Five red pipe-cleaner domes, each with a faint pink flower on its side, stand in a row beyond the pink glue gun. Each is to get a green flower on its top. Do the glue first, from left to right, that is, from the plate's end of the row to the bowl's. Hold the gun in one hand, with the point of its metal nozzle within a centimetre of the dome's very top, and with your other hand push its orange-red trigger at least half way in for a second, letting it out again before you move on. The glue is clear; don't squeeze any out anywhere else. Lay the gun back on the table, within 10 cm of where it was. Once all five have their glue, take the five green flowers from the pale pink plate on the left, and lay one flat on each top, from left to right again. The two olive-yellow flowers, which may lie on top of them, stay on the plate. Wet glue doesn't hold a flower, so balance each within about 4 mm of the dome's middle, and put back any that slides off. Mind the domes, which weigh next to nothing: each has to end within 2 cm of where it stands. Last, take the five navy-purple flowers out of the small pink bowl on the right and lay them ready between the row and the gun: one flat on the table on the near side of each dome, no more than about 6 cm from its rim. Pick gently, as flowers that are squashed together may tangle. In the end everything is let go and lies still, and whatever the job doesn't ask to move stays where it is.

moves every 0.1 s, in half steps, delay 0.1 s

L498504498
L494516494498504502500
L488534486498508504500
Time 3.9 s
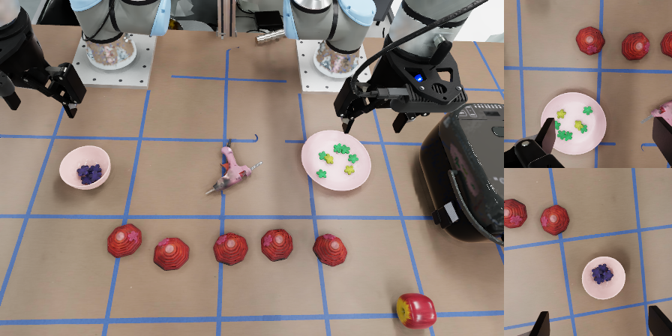C560 R422615336492600498401492507087 L560613333501600492400501495087

L480556476496512506500
L470580468492518510500
L460602462490524512500
L452624462488528514500
L444640462486534514500
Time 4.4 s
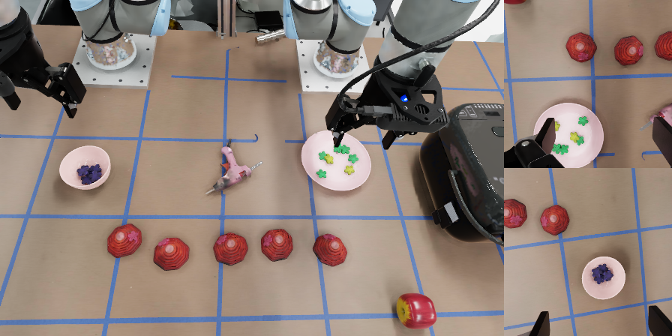C560 R422615336492600498401492507087 L557622329497599489400497502087

L438656468482538516500
L432666476480542518500
L426672488478544518500
L422674502476546518500
L418672520474548518500
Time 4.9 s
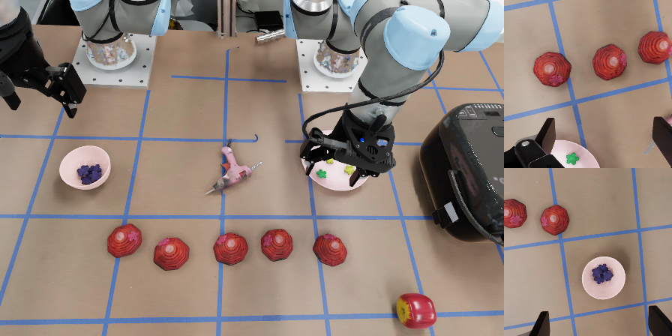C560 R422615336492600498401492507087 L547645324486597481403490523087

L416666536472550518500
L416658552470552518500
L416646568468552516500
L418632584468552516500
L420616596466550514500
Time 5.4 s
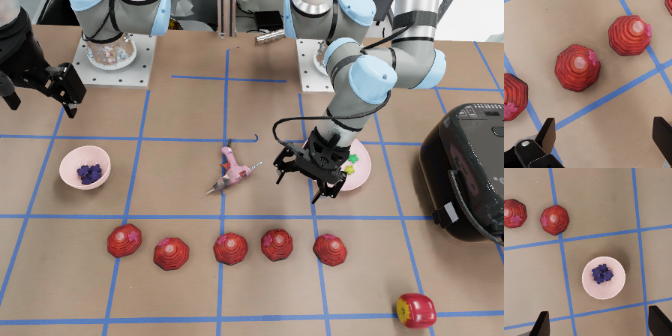C560 R422615336492600498401492507087 L535670329471592473414487548087

L424600606468548514500
L428582612468546512500
L434566614468542512500
L440550612470540510500
L446538608472536510500
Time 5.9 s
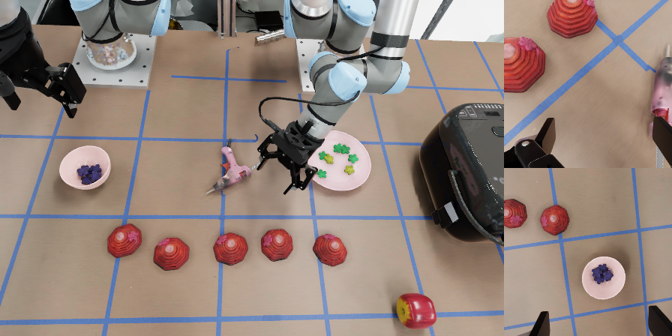C560 R422615336492600498401492507087 L524685344457584467429491570087

L452526600474532508500
L460518588478526506500
L468510572482522506500
L476506552488516504500
L484502534492510502500
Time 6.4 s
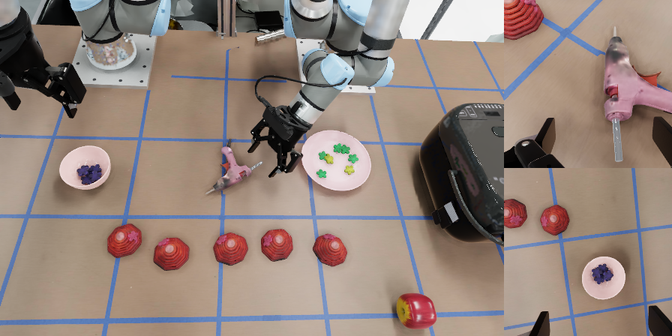C560 R422615336492600498401492507087 L517689358449578464441498581087

L490502520496506502500
L494500510
L498500506
hold
hold
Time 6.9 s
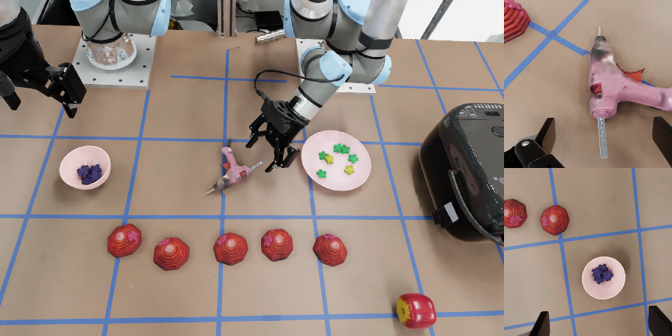C560 R422615336492600498401492507087 L516689361447576464444500583087

hold
hold
hold
R500500500500500500460 L496506498500500500462
R500500500500500500460 L494514496500498500462
R500500500500500500460 L490520496500498498462
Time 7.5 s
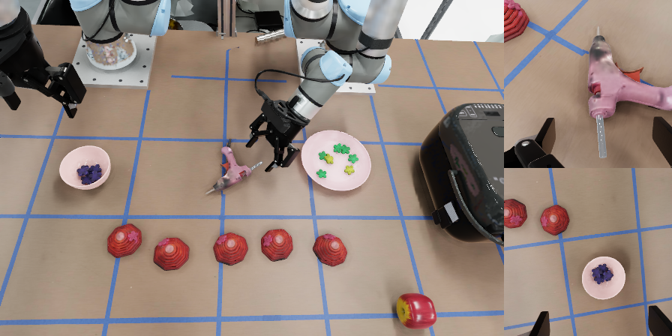C560 R422615336492600498401492507087 L516689362446576464444500583087

L490520496
R500500500500500500460 L490520494500498498477
R500500500500500500460 L490520494500500500491
R500500500500500500460 L490518494
R500500500500500500460 L490518494
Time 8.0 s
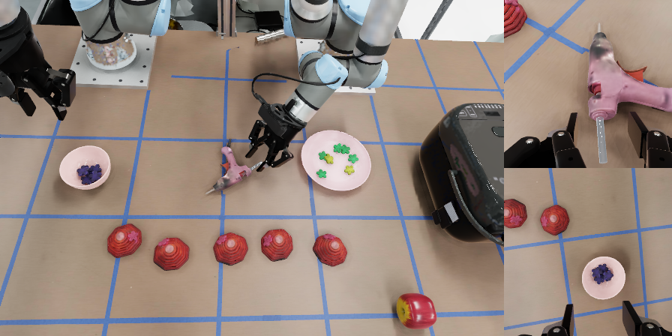C560 R422615336492600498401492507042 L515692361447577463443500582050

R500500500500500500463 L490516496
R500500500500500500477 L490514496
R500500500500500500490 L492512498
R500500500500500500492 L494510496
L494510496
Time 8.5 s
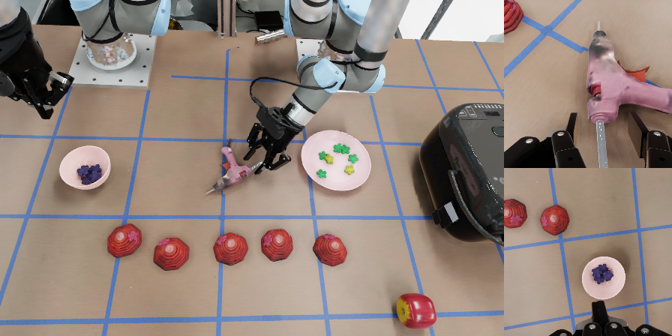C560 R422615336492600498401492507000 L513695360447576464444500583050

L494508496
L494508496
L494508498
L494508498
L494508498
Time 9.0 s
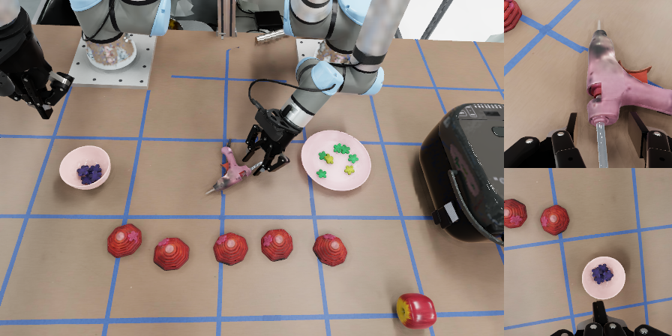C560 R422615336492600498401492507000 L513696360447576464444500583050

L496508496
L496508496
L496508496
L494508496
L494508498
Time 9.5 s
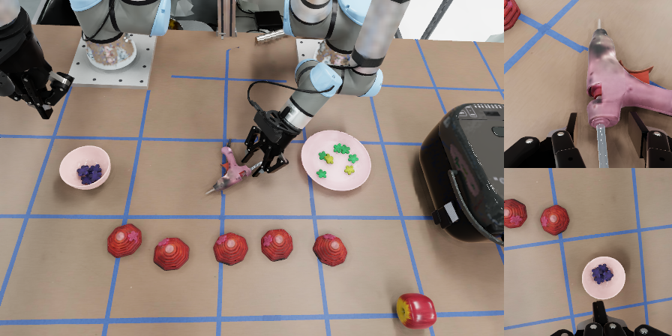C560 R422615336492600498401492507000 L512697360447576464444500583050

L494506498
L496504498
L498504498
hold
hold
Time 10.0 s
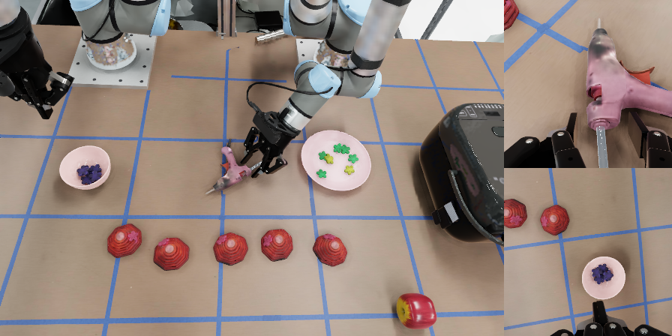C560 R422615336492600498401492507000 L512698359447576464444500583050

hold
hold
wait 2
L500498500500498500460
L500498500500498500460
L500498500500498500460
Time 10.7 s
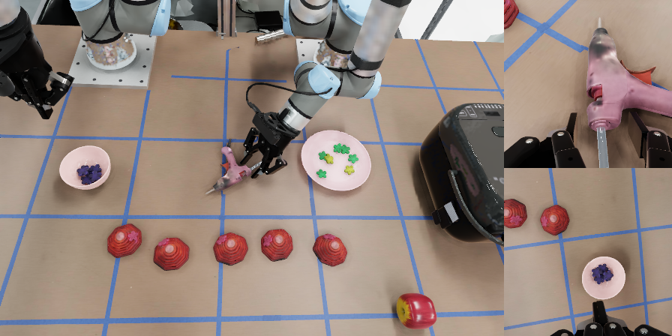C560 R422615336492600498401492507000 L512698359447576464443500582050

hold
L500498502500500500464
L500498502500500500468
L500480500500500500468
L502462500500500500468
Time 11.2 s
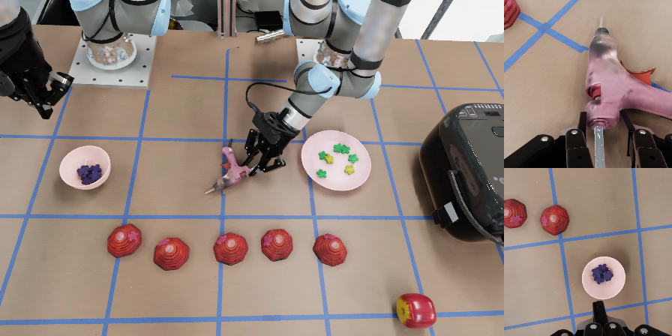C560 R422615336492600498401492507000 L512697359447576463443500582032

L512428498
L520398496
L538378492
L552368490
L556382488
